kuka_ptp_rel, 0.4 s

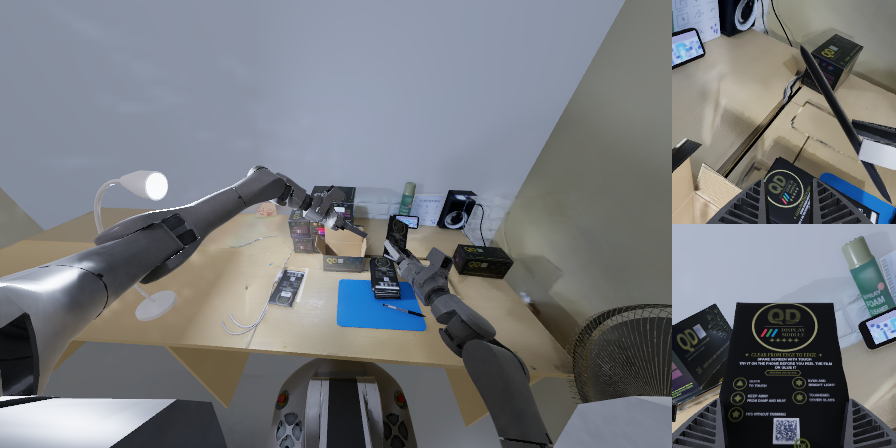R joints -99 2 6 -131 31 -25 1, 422 -203 198, 98 13 -16, 4 -87 -49, 84. L joints 9 34 57 -81 -50 49 -42, 475 -73 226, 16 -78 -60, -90 -37 23, 30. Base. Camera -114 24 644, 84 0 -54, 0 -100 0

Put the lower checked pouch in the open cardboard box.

R: PTP_REL {A1 -0.13, A2 0.05, A3 0.11, A4 0.27, A5 0.00, A6 0.29, A7 0.15}
R: GRIP(77.4)
L: PTP_REL {A1 15.18, A2 -0.44, A3 -15.95, A4 -5.92, A5 -13.39, A6 3.77, A7 13.33}
L: GRIP(32.3)
